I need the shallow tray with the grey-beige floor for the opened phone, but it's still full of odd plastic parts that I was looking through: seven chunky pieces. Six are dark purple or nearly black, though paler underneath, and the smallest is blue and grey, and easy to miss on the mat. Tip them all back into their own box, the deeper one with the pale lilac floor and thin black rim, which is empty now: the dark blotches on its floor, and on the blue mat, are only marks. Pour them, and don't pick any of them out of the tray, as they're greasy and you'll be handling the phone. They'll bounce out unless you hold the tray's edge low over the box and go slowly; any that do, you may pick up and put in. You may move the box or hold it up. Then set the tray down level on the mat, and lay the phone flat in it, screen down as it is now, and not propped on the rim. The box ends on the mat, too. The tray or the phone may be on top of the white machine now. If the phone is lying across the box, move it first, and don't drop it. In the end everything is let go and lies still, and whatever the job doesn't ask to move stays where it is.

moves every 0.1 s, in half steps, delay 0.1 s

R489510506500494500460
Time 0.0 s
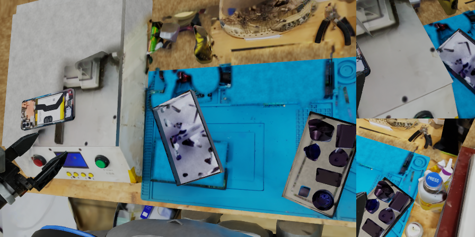C565 R521616253474556578595501530083e524612187 L383619262540559571589494455082e370612195

R479520513500490500460
R461536523500480500472
R448548528500474500491e498514501
R448548528499472498500e497510499
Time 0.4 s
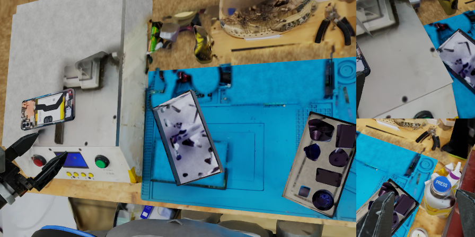C565 R516621256467556576592502538040e525615189 L383619262540559571589494455082e370612195

R442548528499470498500
R440550530501468496500
R446548526501470496500
R447552526501468491500
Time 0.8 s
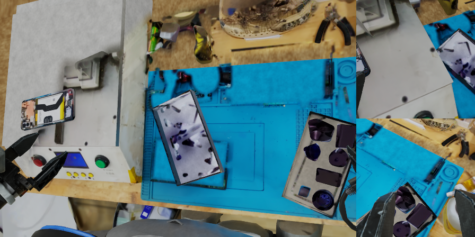C565 R506629261454556569584502554040e525617191 L383619262540559571589494455082e370612195

R444552527502466487500
R454540519502472487500
R454538515499470485500
R453540516500466481500
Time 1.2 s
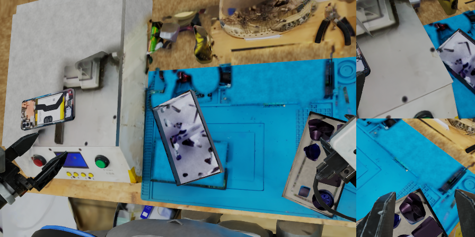C565 R498636265447558561575498567040e526618195 L383619262540559571589494455082e370612195

R449542517501460477500
R449544512501462477500
R456540508500462475500e515462546
R461538504500462475500e512458549
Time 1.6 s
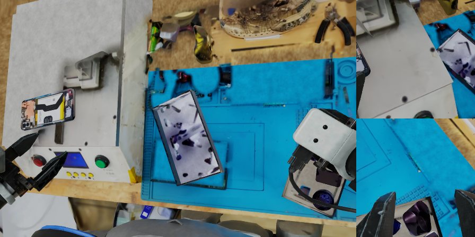C565 R490643267442566548557490582040e529615203 L383619261540559571589494455082e370612195

R466532501500462475500
R468528498502462474500
R473528494499462473500
R475530494499462473500
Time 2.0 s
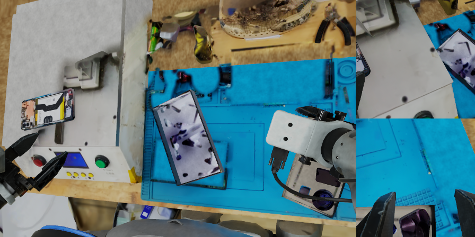C565 R484648268444575535534482592040e531608212 L383619261540559571589494455082e370612195

R479530488497462472500
R486532484497462472500
R489530480497462472500
R492526482499460471500
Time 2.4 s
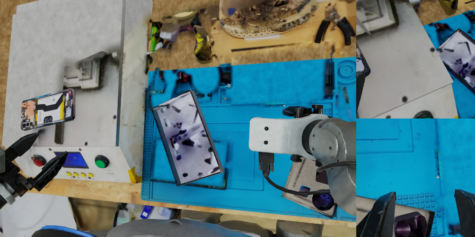C565 R480653266450583523509479597040e530608221 L383619261540559571589494455082e370612195

R493520485501460470500
R494520487501460472500
R496518487502458474500
R498516486503456476500
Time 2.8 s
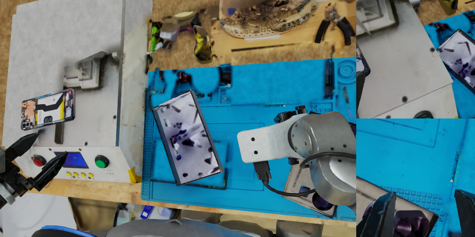C565 R478657264460591511482481597040e529610227 L383619261540559571589494455082e370612195

R502512487505456475500
R502512487505456477500
R502510487506456479500
R503510489506454479500
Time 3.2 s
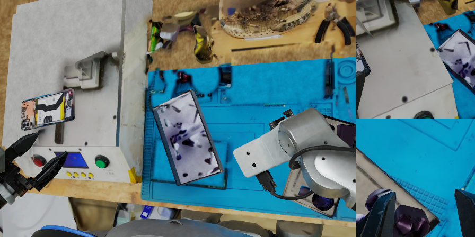C565 R479660260470596502456485589040e527610231 L383619261540559571589494455082e370612195

R504508488506454479500
R504510488506454481500
R506508487507454483500
R507508489507454483500
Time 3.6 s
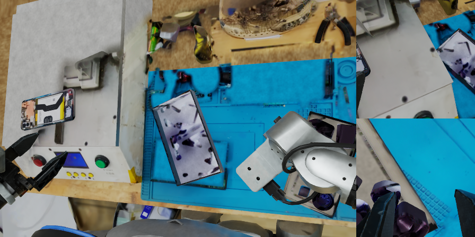C565 R480663257483598496431491572040e526611233 L383619261540559571589494455082e370612195

R507506489508454485500
R506506492506458487500
R504502494507466489500e497484511
R503502495505470490500e496482512
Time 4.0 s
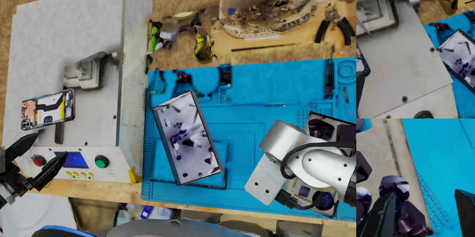C565 R482664255491599495417495555040e526611234 L383619261540559571589494455082e370612195

R503504491505470490500
R501506489502472493500
R500502494504476494500
R499498498505480496500
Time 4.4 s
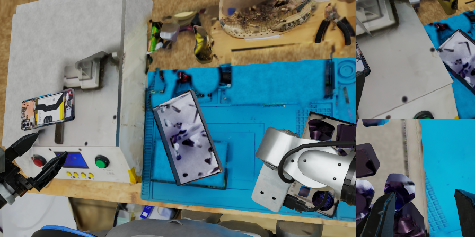C565 R483666253497600495409500542040e526609236 L383619261540559571589494455082e370612195

R498496501505486496500
R496496501504490499500
R494494502504494499500
R495494504
